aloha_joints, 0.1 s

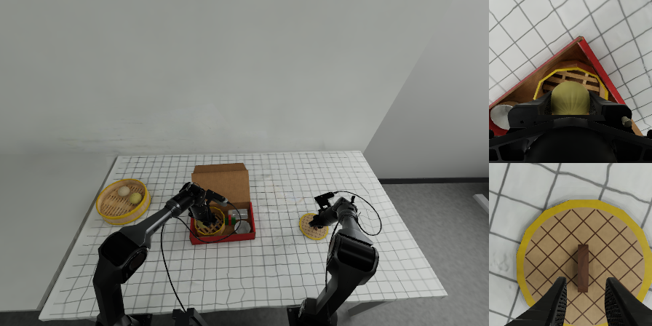R joints -28 101 -63 19 46 -57, 342 -415 56, 26 10 -96, 34 -94 0, 27. L joints -36 112 -92 0 70 -1, 344 72 95, 6 -4 -100, 54 84 0, 47. Camera -94 -61 910, 68 -4 -73, -4 -100 2
[-0.620, 1.958, -1.610, 0.008, 1.218, -0.024, 0.47, -0.484, 1.766, -1.092, 0.324, 0.797, -0.988, 0.27]

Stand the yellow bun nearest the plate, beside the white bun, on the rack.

[-0.616, 2.015, -1.632, 0.009, 1.230, -0.021, 0.40, -0.484, 1.766, -1.092, 0.324, 0.797, -0.988, 0.29]
